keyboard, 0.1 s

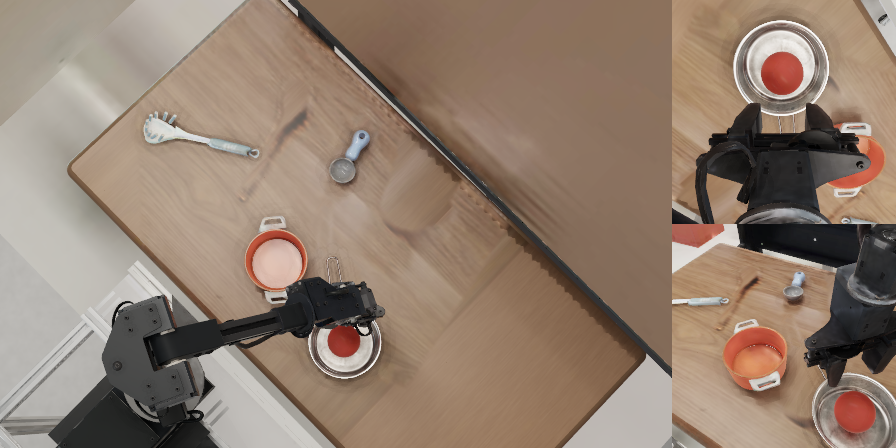R 6 1294 119, -2 100 1, -100 -2 -5, 39. Camera 1372, 0 98 18, 100 0 0

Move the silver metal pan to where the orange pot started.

> a2 w7 q1 x1
